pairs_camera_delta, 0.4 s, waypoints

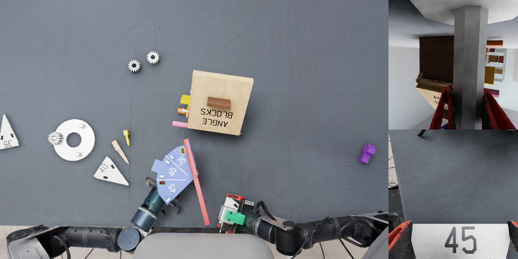R 101 253 936, -60 -10 79, 30 -95 11, 85. L -56 119 908, 49 -78 39, -86 -50 8, 24. Camera 995, -1 -11 -99

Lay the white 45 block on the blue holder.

R: position x=+23 y=-3 z=-17 rotation rx=+0.2 ry=-0.7 rz=-0.1 grip=-41 | L: position x=+0 y=+2 z=+2 rotation rx=-0.9 ry=-0.1 rz=+0.1 grip=-24
